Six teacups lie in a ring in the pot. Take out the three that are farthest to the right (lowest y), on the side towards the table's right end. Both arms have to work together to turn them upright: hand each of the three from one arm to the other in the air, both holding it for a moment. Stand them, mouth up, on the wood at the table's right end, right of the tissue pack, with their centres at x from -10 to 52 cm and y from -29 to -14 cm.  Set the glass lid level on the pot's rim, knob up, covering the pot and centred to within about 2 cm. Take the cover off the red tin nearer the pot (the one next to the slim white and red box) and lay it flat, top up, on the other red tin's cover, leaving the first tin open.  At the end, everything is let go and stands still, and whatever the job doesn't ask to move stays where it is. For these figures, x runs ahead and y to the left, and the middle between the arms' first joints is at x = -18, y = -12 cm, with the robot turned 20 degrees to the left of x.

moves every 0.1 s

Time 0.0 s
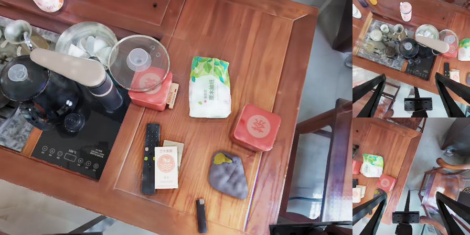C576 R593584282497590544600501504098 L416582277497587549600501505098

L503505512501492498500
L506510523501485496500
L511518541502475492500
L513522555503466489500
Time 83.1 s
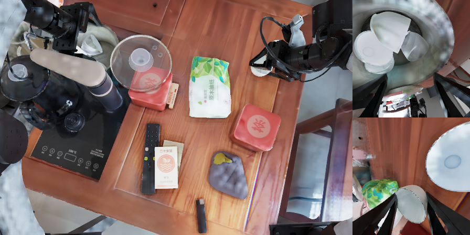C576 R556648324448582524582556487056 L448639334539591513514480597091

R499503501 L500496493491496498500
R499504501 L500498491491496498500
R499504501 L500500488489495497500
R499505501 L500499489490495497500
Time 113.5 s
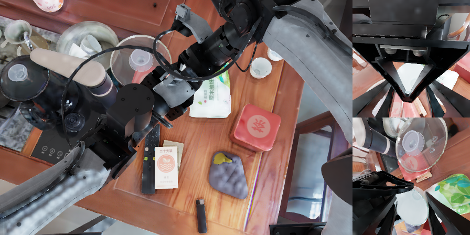C576 R503623304444582487558550564055 L506621306557531576571529435054

L500501500500500501516
L500501500500500501516
L500500500500500500511
R503509506503501496500 L501497500
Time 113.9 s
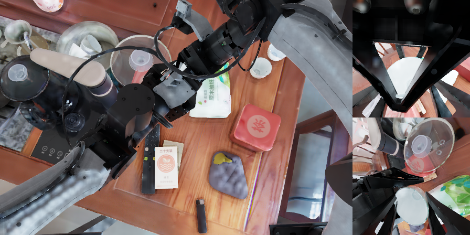C576 R502618302439578484554555564055 L506622305557533576570528435069

R505516507502502494500 L501496501
R505517507502502494500 L501496501
R513517514502501494500 L494493491
R520517520501501495500 L486489482
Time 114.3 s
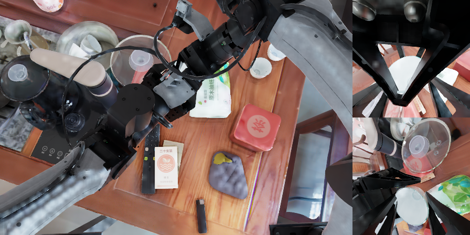C576 R502619303441579486555552565055 L505622304557533575570528435069

R531516525500501499500 L477490489497493507500
R542518528500502501500 L473489500494485513500
R555520520499503500500 L469496518487477520500
R561522509498503500500 L464506528480472524500
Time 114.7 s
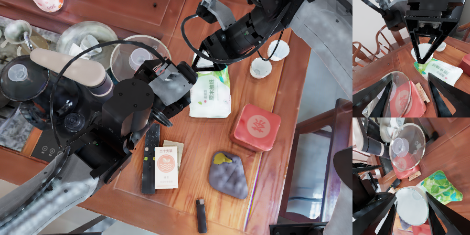C576 R516623311441580489560552561055 L500616307543541580575532443069

R563519498498501498500 L456516531471469524500
R562507496502501498500 L449531528463468523500
R562505494504500496500 L442542521456468518500
R564511491503499494500 L439543513453469513500
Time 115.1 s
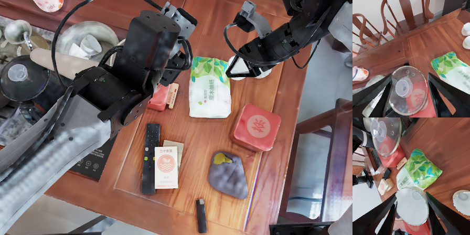C576 R536628310443582490564552557055 L491615322513566574585530457069

R564522489503498492500 L445540502451472505500
R564530488503496492500 L453536493450474499500
R555538488504493493500 L466535481452478493500
R546541491506491496500 L476533473455480489500
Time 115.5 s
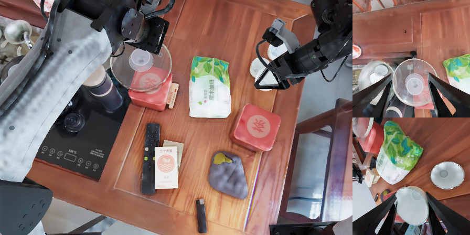C576 R554637307448585490567548557055 L480621330502589546595512472069

R529539495508489499500 L485528466465487492500
R517535498508488501500 L491520468475492496500
R508523501507491501500 L494514471483496499500
R504515501504493501500 L496508481490498500500
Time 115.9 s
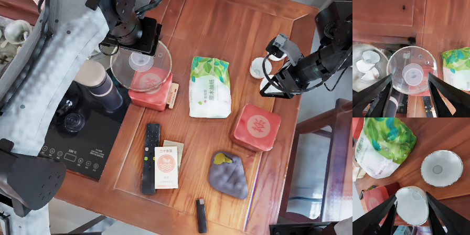C576 R559645306449585493562543566055 L478625325505596528598501479069

R504512499501496500500 L497508488493498500500
R504511497 L497507490494499501500
R504511495 L497506492495499501500
R504510494497499500500 L497505495497499501500
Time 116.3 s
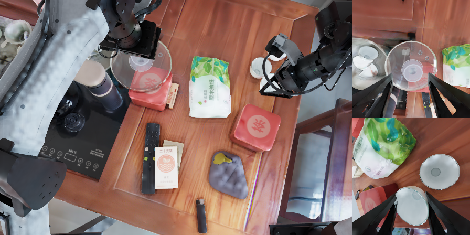C576 R559645307449586494560541568055 L477625322504597524598501480069

R504510494496499500500 L498504498
R504508496497500500500 L499502500
R502506496 L499502501
R501502497 L499502500
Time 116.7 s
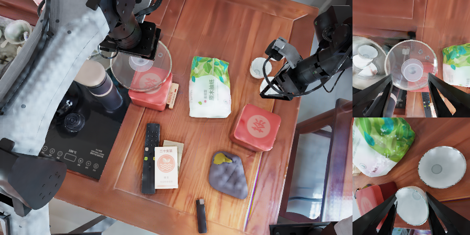C576 R560648306449585492560543568055 L477626322504597523598500480069

L499502501
L499502500
L499502500
hold
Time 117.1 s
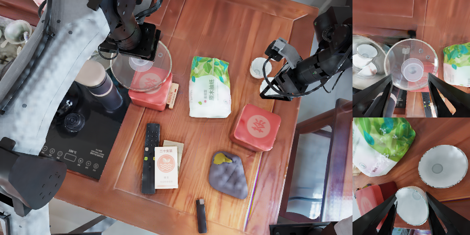C576 R560648306449585492560543568055 L477627322504597522598501480069

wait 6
R500500500 L501502501500500501500
R500502500 L502505500501500502500
R500503500 L503506500501500503500
R500504500 L504507500501500504500
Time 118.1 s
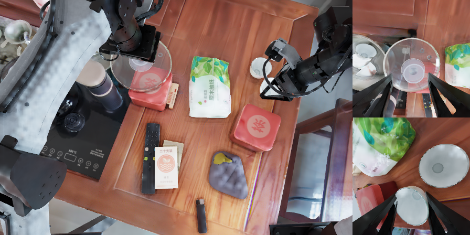C576 R560648306449585491560543567055 L477628322503598522598502481069

R500505500500500499500 L504505501502500505500
R500505501 L505506501502500505500
R500507501 L506508500502501505500
R500508501 L506509499502501505500
